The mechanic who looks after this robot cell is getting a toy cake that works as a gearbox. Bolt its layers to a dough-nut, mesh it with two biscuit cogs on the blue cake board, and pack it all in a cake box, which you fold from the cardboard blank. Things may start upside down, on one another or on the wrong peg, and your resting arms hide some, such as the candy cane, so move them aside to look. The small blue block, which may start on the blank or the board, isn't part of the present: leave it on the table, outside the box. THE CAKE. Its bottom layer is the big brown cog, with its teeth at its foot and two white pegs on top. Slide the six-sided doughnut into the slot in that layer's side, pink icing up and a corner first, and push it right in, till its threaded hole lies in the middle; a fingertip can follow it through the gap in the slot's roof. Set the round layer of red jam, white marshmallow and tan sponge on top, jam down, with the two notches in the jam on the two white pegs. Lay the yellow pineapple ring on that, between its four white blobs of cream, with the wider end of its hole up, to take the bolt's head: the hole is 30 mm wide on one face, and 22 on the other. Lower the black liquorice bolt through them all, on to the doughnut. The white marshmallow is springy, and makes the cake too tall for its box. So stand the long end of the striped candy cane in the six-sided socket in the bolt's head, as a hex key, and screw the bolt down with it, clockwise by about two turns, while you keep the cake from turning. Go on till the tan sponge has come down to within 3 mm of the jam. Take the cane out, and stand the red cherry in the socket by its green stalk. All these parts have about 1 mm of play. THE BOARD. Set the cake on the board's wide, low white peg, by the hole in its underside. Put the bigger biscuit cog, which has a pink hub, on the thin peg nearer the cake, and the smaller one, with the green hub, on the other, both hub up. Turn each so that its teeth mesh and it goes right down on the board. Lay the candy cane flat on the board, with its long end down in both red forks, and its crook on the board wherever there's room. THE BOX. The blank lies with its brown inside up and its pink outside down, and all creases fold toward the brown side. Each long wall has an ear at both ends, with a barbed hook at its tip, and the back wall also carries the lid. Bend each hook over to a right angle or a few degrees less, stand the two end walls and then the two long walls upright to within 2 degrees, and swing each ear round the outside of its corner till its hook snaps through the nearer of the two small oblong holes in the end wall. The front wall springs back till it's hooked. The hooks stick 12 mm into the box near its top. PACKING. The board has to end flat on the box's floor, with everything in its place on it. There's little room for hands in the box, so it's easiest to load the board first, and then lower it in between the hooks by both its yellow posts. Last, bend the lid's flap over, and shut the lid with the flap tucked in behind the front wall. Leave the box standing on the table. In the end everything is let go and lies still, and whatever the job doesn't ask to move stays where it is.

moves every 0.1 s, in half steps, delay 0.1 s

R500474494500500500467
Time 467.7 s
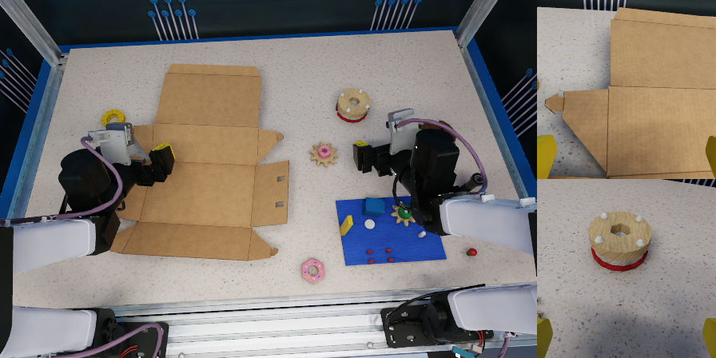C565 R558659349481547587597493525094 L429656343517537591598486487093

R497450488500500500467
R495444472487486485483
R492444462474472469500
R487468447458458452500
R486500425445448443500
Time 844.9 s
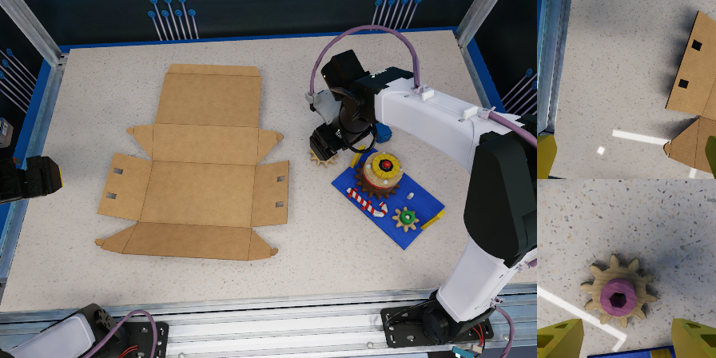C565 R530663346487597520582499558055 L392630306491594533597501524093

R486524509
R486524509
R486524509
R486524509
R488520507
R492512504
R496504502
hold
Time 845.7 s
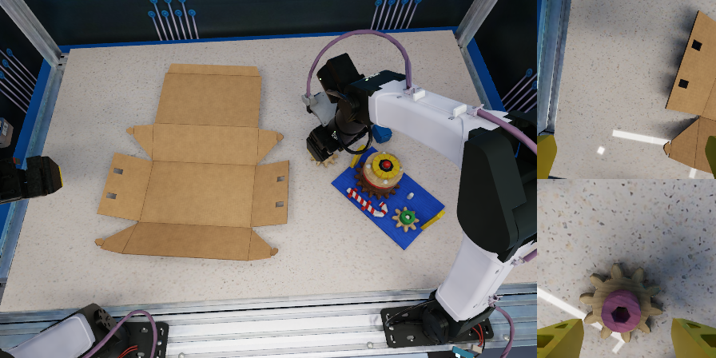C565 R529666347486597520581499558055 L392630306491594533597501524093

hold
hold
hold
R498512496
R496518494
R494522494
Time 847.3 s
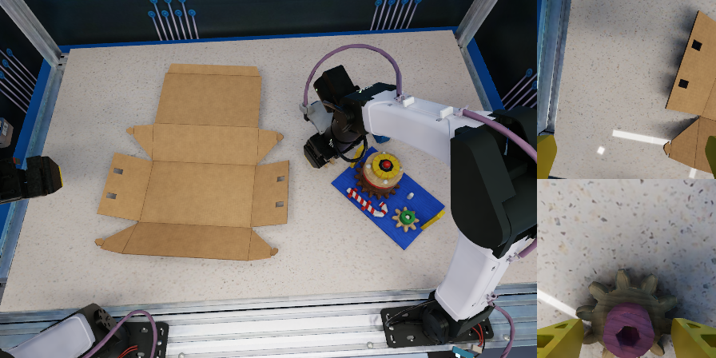C565 R528672346486597520581500558055 L392630306491594533597501524093

hold
R500502500500500500495
R500500500500500500495
R500500502500500502490
R500500500500500500490
R500500500500500500490
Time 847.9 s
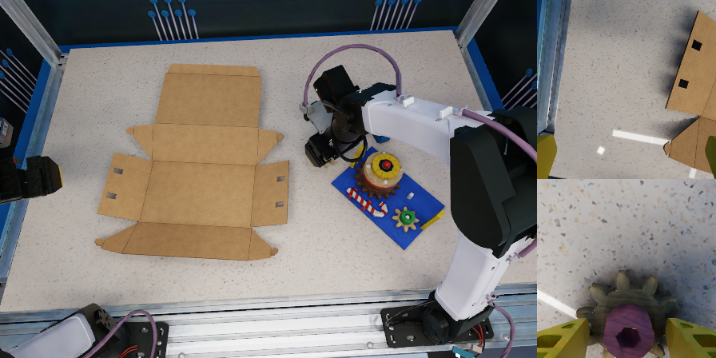C565 R528672347486597520581500558045 L392630306491594533597501524093

R502500500500500500490
R502500500500500500490
R502500500500500500490
R502500500500500500490
R502500500500500500490
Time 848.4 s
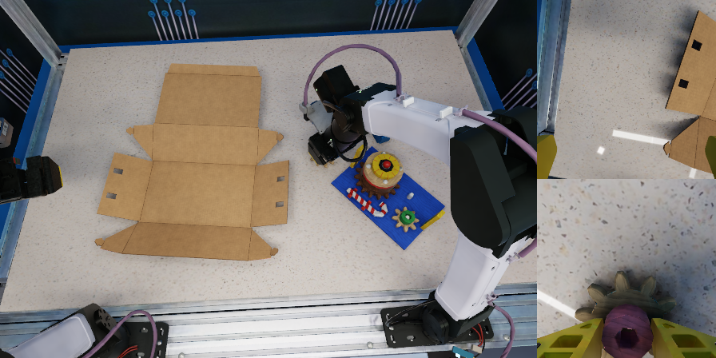C565 R528672347486597520581500558029 L392630306491594533597501524093

R502502500500500500495
R502500500500500500495
R502500500500500500495
R502500500500500500505
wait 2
R502474500
R502446500
R502404498
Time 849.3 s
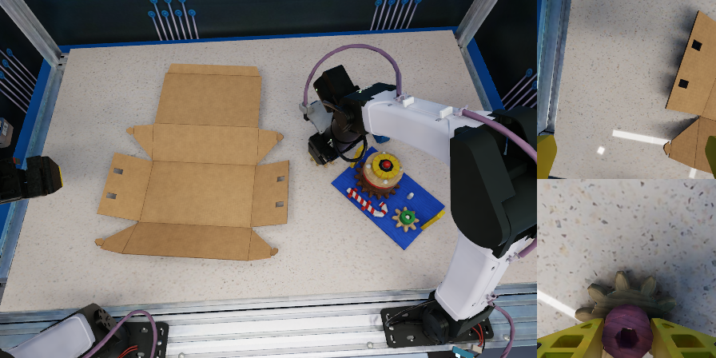C565 R528672347486597520581500558028 L392630306491594533597501524093

R500362502
R504336500
R511324489
R542346464500506500500
R571372442496510498500
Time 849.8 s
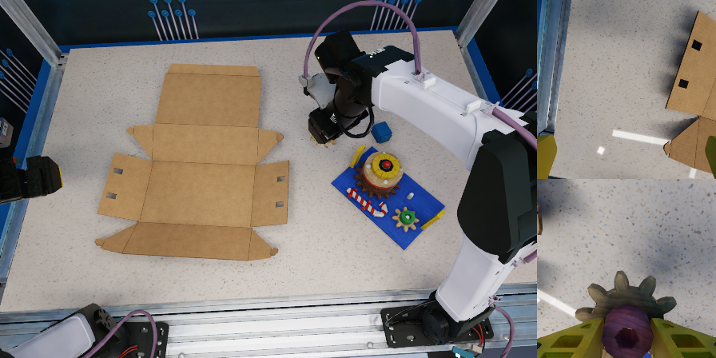C565 R526652350484596523581500558028 L392630306491594533597501524093

R608406416494518496500
R636426411496526498500
R651454402496530498500
R649470402496530498500
R641488407498526498500
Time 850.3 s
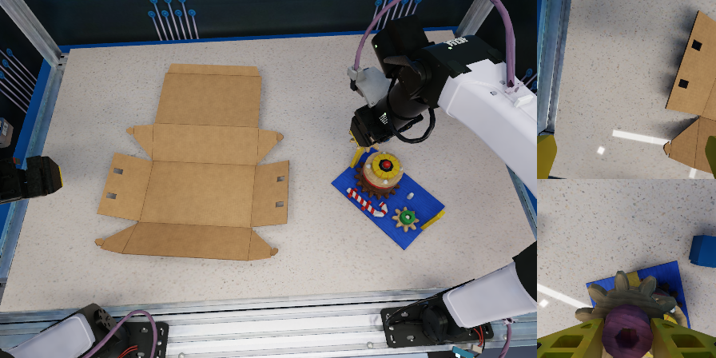C565 R544639338487597523588500548028 L392630306491594533597501524093

R636498409500524498500
R614522420500518498500
R593538433502514498500
R554570457
R527588485508498500500
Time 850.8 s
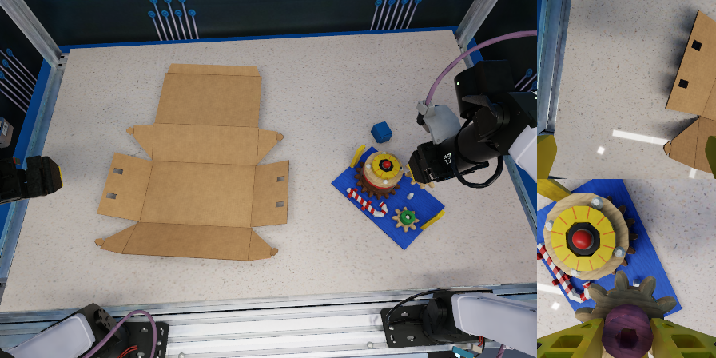C565 R571644321493598520596501528028 L392630306491594533597501524093

R508572508512494501500
R505548524518494501500
R506520534520496499500
R505512528516498499500
R507510520510498499500
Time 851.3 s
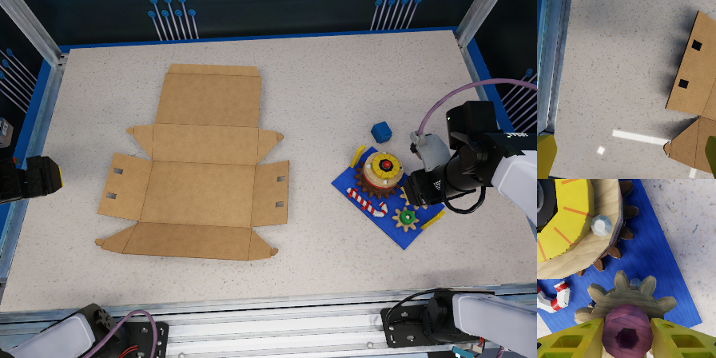C565 R573661316493598519596502528028 L392630306491594533597501524093

R507510514508498500500
R506506510
R506500508
R506494510
R506492508
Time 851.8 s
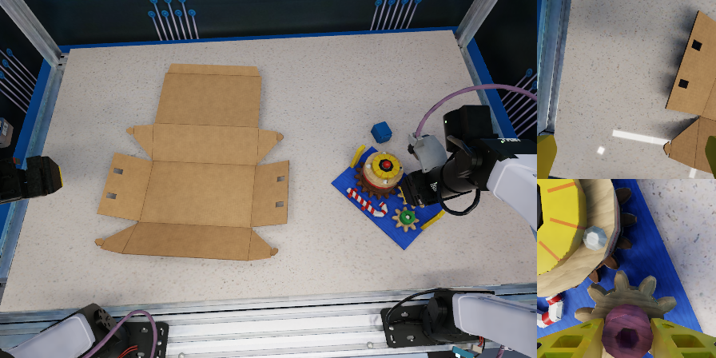C565 R573664318493597522596501529028 L392630306491594533597501524093

R506494506
R506492504
R506494504
R506494504
R506494504
R506494504
R506494504
R506494504
R504494504
R502494502
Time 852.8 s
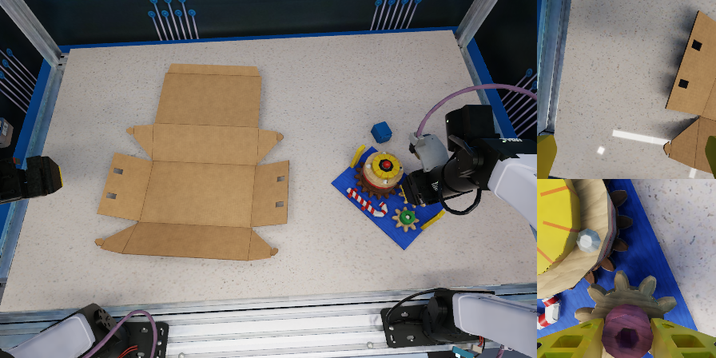C565 R574664318493597523596500529028 L392630306491594533597501524093

R500494502
R500494502
R500494502
R500494502
R500494502
R500494504
R500494502
R500494502
R500494502
R500494502
R500494502
R500500504
R500508506
R502514506
R502522506
R502522502
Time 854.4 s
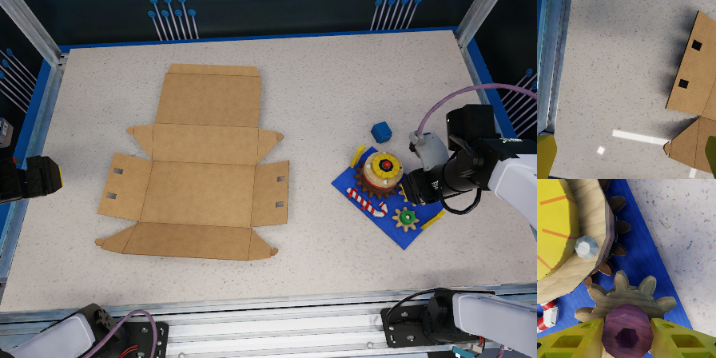C565 R574664319493597524596500529028 L392630306491594533597501524093

R500518500
R500514498
R500514496
R500514496
R500514496
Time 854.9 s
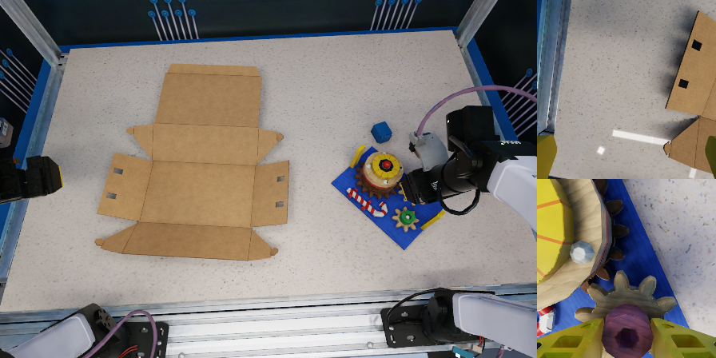C565 R574664320493596526596499529028 L392630306491594533597501524093

R500514496
R500514496
R500514496
R500514494
R500508496
R500504498
hold
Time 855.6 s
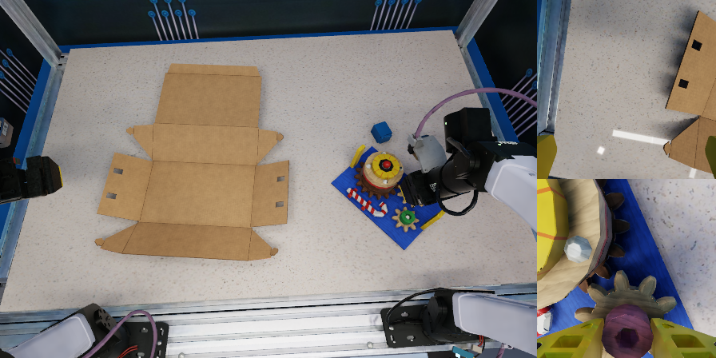C565 R574666319493597524596500529028 L392630306491594533597501524093

hold
R500506500
R500510500
R500512500
R500512498
R500508500
hold
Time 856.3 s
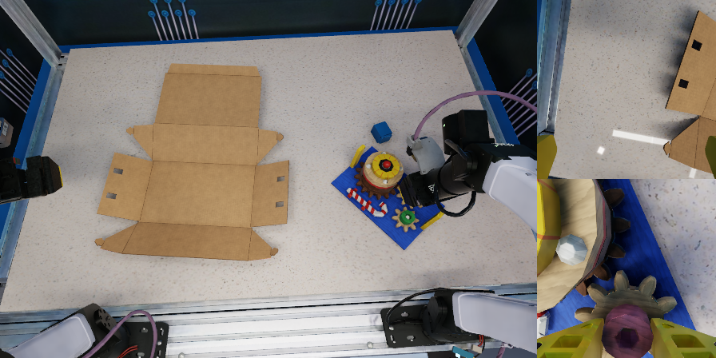C565 R574668319493597523596500529028 L392630306491594533597501524093

hold
hold
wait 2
R500506500
R500512500
R500514500
